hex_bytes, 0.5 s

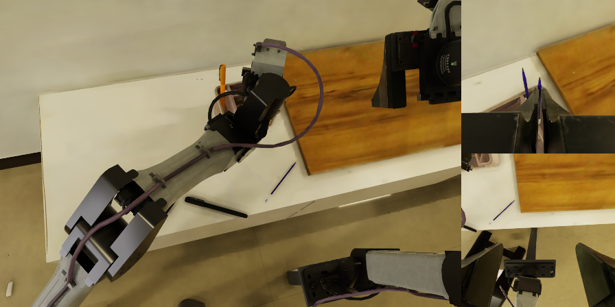R 323 425 273, -9 88 46, 98 1 19, 87. L 143 618 425, 24 24 94, 97 -12 -22, 3. Camera 737, 10 93 35, 99 -10 0

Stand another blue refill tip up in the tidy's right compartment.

8008008008008008007F5800807808800814808B9E
